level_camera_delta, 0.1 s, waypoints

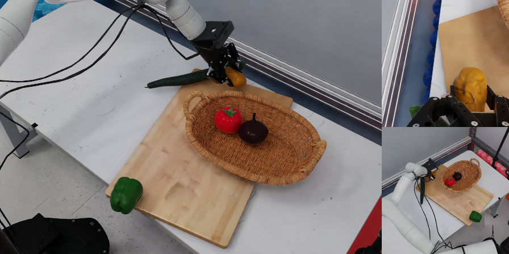R 138 894 997, 59 81 -8, -53 31 -79, 50. Camera 971, 0 75 66, 100 0 0

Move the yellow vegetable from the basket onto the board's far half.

R500509496500500500459
